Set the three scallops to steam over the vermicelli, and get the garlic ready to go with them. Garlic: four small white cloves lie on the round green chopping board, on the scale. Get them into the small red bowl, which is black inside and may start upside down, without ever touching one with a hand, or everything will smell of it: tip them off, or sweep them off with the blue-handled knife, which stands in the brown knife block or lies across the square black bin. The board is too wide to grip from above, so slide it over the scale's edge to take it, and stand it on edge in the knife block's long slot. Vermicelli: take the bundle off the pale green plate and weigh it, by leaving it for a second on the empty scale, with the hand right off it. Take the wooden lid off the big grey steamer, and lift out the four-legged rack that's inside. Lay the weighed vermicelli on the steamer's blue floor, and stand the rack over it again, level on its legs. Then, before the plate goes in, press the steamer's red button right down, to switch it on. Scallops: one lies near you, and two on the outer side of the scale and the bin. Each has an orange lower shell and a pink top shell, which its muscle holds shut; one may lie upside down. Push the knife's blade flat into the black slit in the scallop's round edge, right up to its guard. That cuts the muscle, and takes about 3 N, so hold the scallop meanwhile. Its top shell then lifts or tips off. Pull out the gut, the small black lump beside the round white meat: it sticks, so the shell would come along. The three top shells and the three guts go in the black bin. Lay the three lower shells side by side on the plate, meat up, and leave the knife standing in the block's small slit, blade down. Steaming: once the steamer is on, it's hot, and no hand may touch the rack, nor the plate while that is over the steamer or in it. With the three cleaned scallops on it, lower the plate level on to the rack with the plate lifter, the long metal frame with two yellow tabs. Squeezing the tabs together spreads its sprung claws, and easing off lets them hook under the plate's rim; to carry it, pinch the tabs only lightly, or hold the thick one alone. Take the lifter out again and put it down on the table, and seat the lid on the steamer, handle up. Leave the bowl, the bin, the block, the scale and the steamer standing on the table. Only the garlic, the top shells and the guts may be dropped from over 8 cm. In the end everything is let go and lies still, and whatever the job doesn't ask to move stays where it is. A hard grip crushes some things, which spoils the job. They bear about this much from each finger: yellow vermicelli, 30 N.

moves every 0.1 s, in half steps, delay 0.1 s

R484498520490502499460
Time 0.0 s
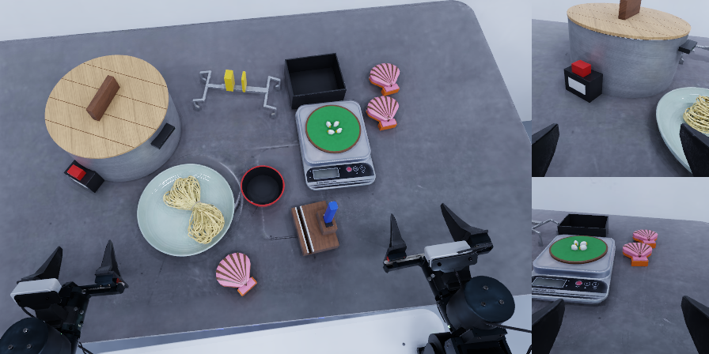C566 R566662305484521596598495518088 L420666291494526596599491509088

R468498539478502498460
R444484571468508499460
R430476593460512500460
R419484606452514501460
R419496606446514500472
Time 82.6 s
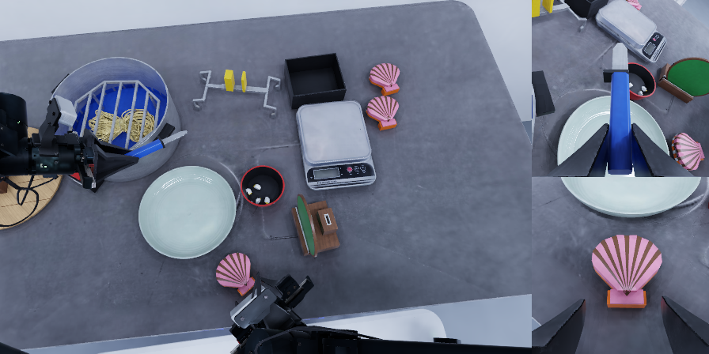C566 R492679273450568554573500568056 L441647324580554525549466419014

R501496508 L445514528565556515490
R503498506 L475502511538534506490
L494498499516516502490
L507492495504506498490
L504492496
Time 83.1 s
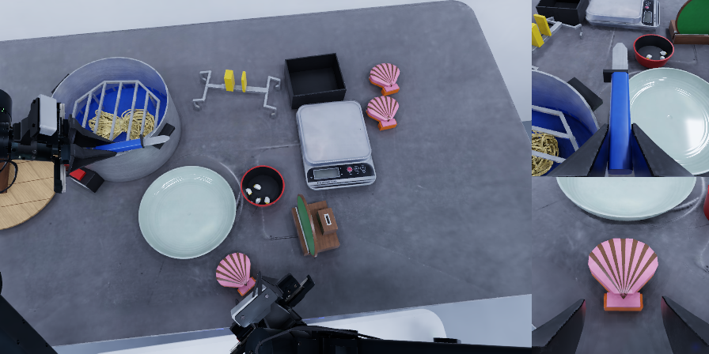C566 R492679274450566556574499567056 L431652330581555520523500403015

L504494496
L504494496
L504494498
L502496500
L502496500
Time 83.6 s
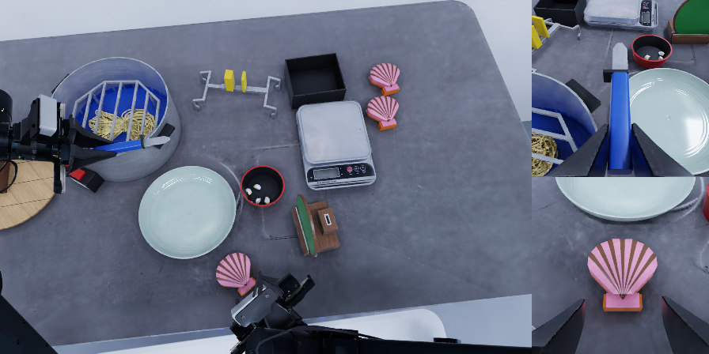C566 R492679274450566556574499567056 L431651329582555519523500403015

L502496500
hold
hold
hold
hold
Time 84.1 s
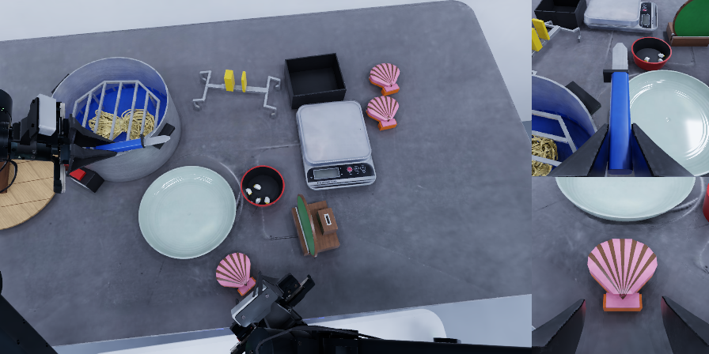C566 R492679274450566556574499567056 L431651329582554519523501403015

R496524504
R493548509
R491560511
R485554510
R486530503
R490510499
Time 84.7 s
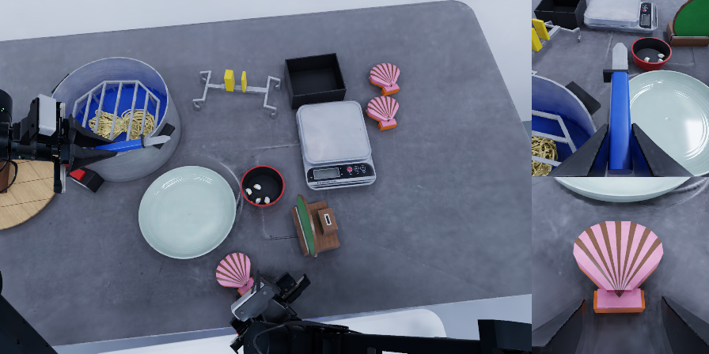C566 R491689276452566557575499566056 L431651329582554519523500403015

R494500497
R496502496
R498504496
R498504496
R498502498
hold
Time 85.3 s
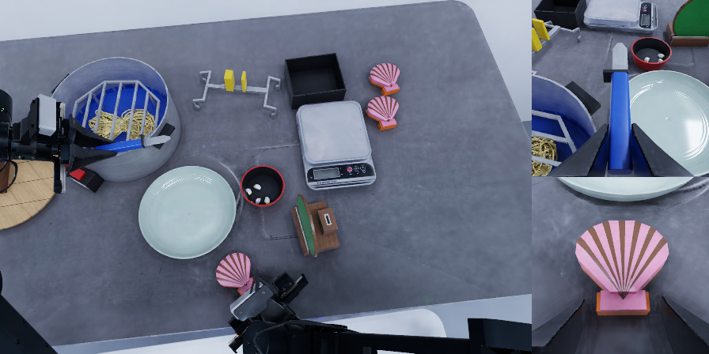C566 R490690276450566556575499566056 L431651329582554519523500403015

hold
hold
R500500500498500500460
R500500500500500500460
R500502500500500500460
